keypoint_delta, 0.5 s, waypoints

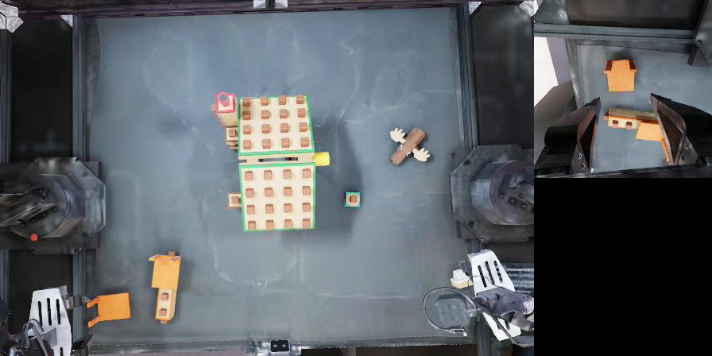R 404 800 -158, 1 100 -1, 27 -1 -96, 64. L -341 737 -214, -2 100 -2, -13 1 99, 61. Camera 856, -1 100 7, 100 1 0

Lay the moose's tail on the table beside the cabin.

R500500500499500504501500495 L499530494506499509502502499
